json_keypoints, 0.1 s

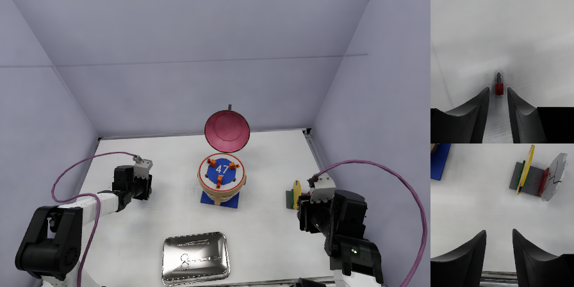R 216 -327 220, 77 5 -64, 7 -100 1, 34. L 424 243 35, 68 -19 -71, -27 -96 0, 24. Camera -46 -53 878, 65 -1 -76, -4 -100 -2
{"right": {"points": [124.0, -333.0, 297.3, 213.9, -299.9, 220.1, 217.8, -353.7, 220.4]}, "left": {"points": [342.4, 265.7, 120.5, 417.8, 221.3, 35.4, 430.0, 264.1, 35.5]}}

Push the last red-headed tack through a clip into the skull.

{"right": {"points": [124.2, -333.1, 297.4, 213.9, -299.7, 220.1, 217.8, -353.8, 220.3]}, "left": {"points": [341.7, 263.7, 100.9, 416.0, 219.5, 14.8, 428.1, 262.1, 14.8]}}
